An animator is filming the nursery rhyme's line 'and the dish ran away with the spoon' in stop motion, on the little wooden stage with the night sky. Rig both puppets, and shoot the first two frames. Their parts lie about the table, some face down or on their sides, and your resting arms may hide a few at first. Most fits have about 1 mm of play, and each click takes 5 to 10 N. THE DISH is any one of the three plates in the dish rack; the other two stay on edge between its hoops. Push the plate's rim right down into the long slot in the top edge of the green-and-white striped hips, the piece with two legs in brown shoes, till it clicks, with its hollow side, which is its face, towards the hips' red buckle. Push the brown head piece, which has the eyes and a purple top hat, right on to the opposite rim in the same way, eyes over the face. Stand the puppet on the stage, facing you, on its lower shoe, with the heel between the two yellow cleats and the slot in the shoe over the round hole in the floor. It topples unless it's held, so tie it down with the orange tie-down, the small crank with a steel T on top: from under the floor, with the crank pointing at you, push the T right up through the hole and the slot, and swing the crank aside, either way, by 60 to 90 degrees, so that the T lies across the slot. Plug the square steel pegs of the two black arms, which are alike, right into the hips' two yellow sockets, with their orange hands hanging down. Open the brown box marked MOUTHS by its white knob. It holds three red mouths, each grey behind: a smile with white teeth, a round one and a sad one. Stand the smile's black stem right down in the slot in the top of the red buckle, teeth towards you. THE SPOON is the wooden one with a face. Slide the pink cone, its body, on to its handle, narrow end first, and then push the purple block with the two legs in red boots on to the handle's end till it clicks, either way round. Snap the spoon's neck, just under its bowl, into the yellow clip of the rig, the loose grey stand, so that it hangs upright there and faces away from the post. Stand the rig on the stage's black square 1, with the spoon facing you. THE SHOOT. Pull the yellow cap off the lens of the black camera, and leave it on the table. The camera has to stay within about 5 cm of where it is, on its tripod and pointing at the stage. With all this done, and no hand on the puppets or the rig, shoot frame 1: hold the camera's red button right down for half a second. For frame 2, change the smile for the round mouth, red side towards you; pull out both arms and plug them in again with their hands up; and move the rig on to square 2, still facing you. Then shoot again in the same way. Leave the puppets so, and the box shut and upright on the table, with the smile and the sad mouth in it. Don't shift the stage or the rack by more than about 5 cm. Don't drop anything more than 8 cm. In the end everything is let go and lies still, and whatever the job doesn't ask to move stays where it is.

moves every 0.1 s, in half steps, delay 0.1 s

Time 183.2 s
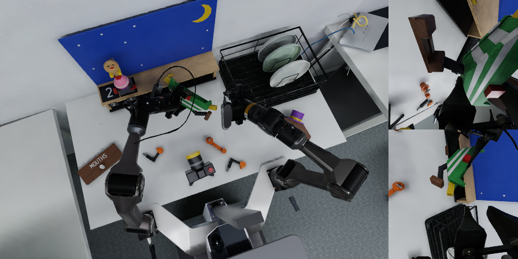C573 R524702341454565560489428569034 L490721347562566543537427558058

L524456523508490484490
L520458522507492486490
L518460521507492486490
L519462519507492486490
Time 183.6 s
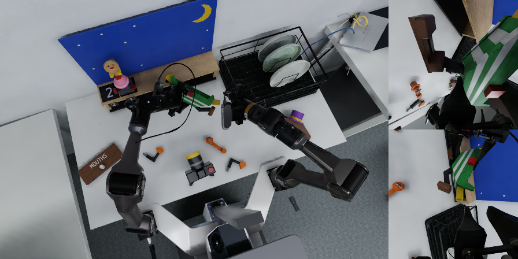C573 R524702341454565560489428569034 L492718349565561545530425559058

L519460519507492486490
L517462517508492488490
L514466515507494492490
L511470512506494494490
